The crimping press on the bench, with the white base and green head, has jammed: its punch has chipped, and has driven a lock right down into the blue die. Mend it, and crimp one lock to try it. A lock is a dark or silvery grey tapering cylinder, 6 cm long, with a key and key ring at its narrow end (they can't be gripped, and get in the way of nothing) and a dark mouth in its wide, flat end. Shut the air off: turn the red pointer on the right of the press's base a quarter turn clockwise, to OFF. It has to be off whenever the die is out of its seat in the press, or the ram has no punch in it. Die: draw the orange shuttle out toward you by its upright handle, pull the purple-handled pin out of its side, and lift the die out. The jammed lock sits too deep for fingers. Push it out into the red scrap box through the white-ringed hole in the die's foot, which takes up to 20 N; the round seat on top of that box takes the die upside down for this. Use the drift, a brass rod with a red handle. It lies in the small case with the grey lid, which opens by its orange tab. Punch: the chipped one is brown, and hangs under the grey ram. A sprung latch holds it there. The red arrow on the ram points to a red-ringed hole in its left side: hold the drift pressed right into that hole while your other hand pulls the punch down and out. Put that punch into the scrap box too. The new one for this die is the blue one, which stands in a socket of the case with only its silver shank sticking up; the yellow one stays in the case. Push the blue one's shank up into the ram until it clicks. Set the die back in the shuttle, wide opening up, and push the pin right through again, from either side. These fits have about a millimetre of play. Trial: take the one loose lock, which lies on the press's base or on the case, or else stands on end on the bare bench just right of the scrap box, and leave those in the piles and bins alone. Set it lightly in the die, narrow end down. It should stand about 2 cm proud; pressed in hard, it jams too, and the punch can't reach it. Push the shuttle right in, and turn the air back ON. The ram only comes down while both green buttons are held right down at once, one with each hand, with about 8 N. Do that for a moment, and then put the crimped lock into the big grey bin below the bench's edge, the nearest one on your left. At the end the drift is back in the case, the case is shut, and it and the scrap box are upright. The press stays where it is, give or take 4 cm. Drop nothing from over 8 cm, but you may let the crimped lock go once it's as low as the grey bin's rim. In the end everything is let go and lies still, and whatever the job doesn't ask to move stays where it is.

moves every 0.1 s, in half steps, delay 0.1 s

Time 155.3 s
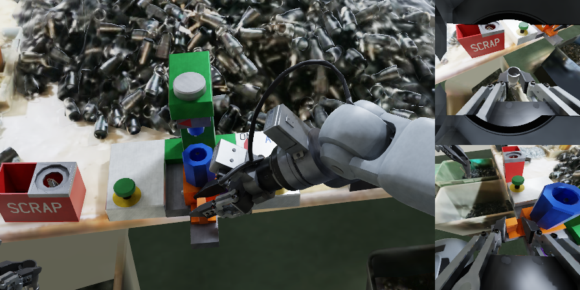C547 R477702401422561514520503598034e596632327 L414703370530568567593496463024e360638239

R515500550 L426596497491476505490
R515500550504504498500 L436604496491476505490
R516500540504504498500e494512503 L459616492492482503490
R517500528502506498500e502510500 L471620491494486503490
R516500522502506500500 L481624490494488501490
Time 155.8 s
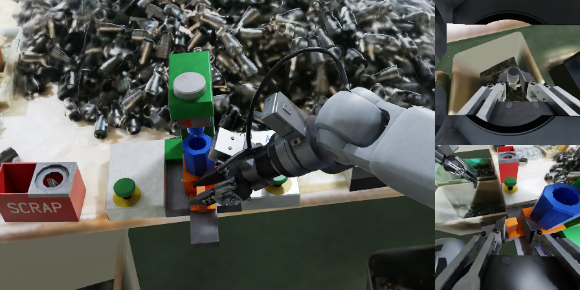C547 R476702406422561514520503598034e594633329 L399731369513573567598499482024e360640243

R518500522502506498500 L491624489494490501490e504534547
R527480517502506498500 L493626489496490502490e505546549
R533462511502506498500 L495628491496488502490
R537446508502506500500 L493614489496490502490
R536442505 L494592495498492502490
